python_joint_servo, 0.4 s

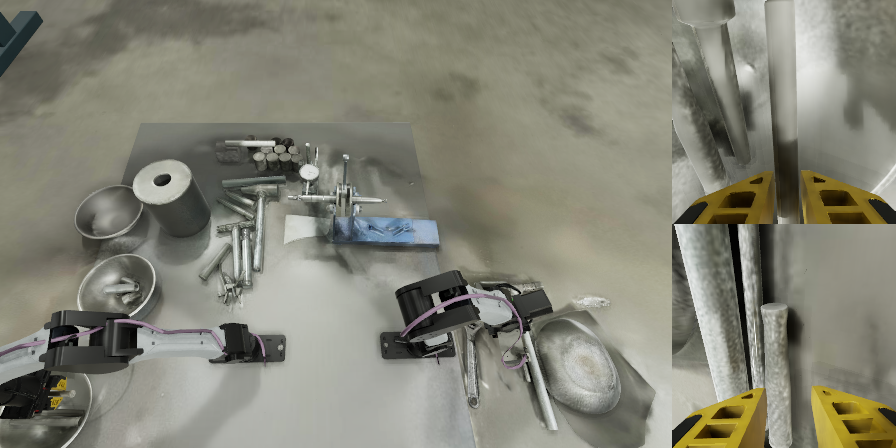R joints -80 67 26 -21 4 98, 34 -480 30, 1 -46 -89, -3 89 -46, 25. L joints 105 130 117 -81 0 17, -104 641 81, 2 -8 -100, 100 -4 2, 14. Camera -193 20 969, 52 -3 -85, -3 -100 2
right.servo_j([-1.395, 1.175, 0.450, -0.369, 0.068, 1.702])
right.gripper.move(0.025)
left.servo_j([1.824, 2.270, 2.042, -1.419, 0.004, 0.290])
left.gripper.move(0.014)

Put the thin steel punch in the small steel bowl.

right.servo_j([-1.398, 1.187, 0.445, -0.326, 0.065, 1.701])
left.servo_j([1.825, 2.258, 1.867, -1.195, 0.005, 0.291])
left.gripper.move(0.000)
